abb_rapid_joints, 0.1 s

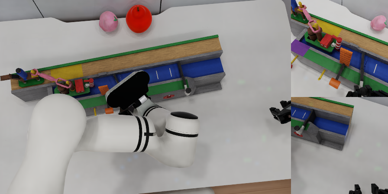R joints 6 53 -108 -120 70 61 14, 291 -315 171, 32 14 -94, 41 -91 0, 28. L joints -91 -108 158 77 122 87 46, 361 70 134, 42 28 -87, 56 -83 0, 16. Camera 165 48 932, 25 -3 -97, -12 -99 0
T_ROB_R: MoveAbsJ [6.4,53.3,-108.0,-119.5,69.5,61.3,14.4], vmax, fine, tool0;
T_ROB_R: g_MoveTo 27.8;
T_ROB_L: MoveAbsJ [-91.2,-107.6,158.0,76.8,121.8,86.8,46.1], vmax, fine, tool0;
T_ROB_L: g_MoveTo 16.2;

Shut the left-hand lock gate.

T_ROB_R: g_MoveTo 27.5;
T_ROB_L: MoveAbsJ [-90.2,-106.6,158.6,78.5,122.0,87.1,45.3], vmax, fine, tool0;
T_ROB_L: g_MoveTo 12.8;
